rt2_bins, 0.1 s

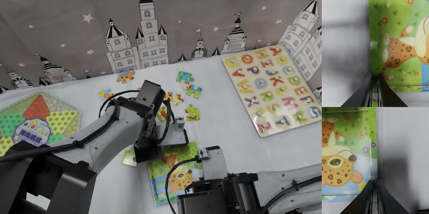R 81 -73 21, 38 -1 -93, -5 -100 -1, 10. L 203 36 17, -5 -19 -98, -100 5 4, 11. Camera 7 67 684, 43 -11 -90, -25 -97 0

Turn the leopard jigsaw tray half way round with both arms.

0 128 127 128 128 128 128 192 128 128 128 128 128 128 191
